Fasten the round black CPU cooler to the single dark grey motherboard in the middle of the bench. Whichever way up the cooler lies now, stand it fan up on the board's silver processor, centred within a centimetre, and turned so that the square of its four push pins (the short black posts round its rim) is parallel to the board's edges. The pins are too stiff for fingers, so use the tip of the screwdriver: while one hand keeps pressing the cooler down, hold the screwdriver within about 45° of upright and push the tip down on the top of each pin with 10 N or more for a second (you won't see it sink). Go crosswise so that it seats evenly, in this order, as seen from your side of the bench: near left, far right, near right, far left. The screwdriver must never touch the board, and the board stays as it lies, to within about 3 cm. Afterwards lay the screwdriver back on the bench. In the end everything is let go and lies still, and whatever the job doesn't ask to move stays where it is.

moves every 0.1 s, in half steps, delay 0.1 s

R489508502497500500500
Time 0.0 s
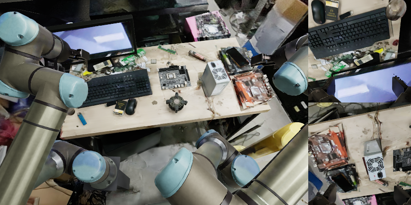C562 R608643369499589546400496506088 L422640377500587549400498504088

R477516505
R452534510492498500500
R436544513489498500500
R407562518483498499500
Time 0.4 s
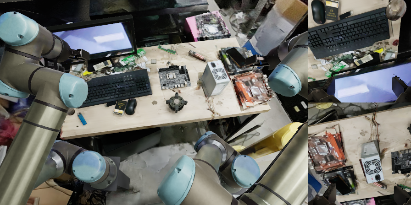C562 R601648370499591542400497505088 L422640377500587549400498504088

R396570520480500499500
R386578521480498499500
R387576523480498499500
R386578521480498499500
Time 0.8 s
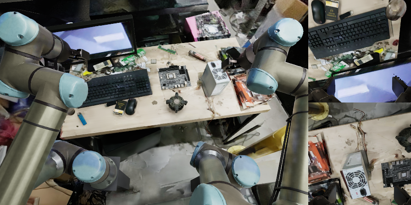C562 R582661374499595531400498505088 L422640377500587549400498504088

R386578521479498498500
R386578521479498498500
R387576523480498499500
R386574524480498499500
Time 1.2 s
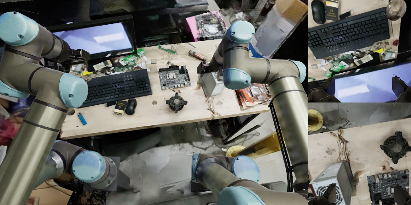C562 R561675378500598517400499504088 L422640377500587549400498504088

R386576524480498499500
R392578521480498499500
R399582520482498501500
R419592515486498499500
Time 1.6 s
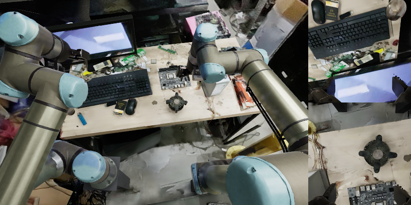C562 R541690381500600505400500503088 L422640377500587549400498504088

R434602515489498500500
R464602506
R480598502
R494572500
